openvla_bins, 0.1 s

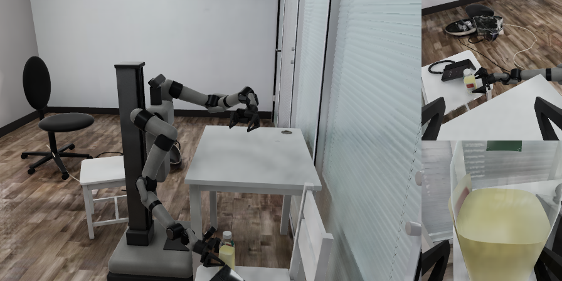R 61 488 1545, 92 31 -25, -34 31 -89, 81. L 128 -57 1657, -50 69 -53, -83 -18 53, 90. Base. Camera 740, 0 -94 -34

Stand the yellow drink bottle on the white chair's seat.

118 121 129 128 128 128 232 128 128 128 128 128 128 255 128 128 128
